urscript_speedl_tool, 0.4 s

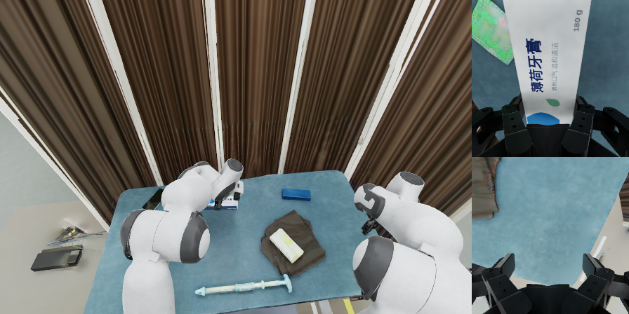R 559 935 500, 0 100 -1, 90 0 43, 85. L -114 1017 694, -31 95 10, -3 10 -99, 55. Camera 1138, -1 71 71, 100 1 0

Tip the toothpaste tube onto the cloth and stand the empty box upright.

speedl(in_tool([0.000, 0.000, 0.001, 0.00, 0.00, 0.00]), a=5) # right
rq_move(1) # right
speedl(in_tool([0.135, 0.006, -0.061, 0.13, 0.01, 0.36]), a=5) # left
rq_move(90) # left
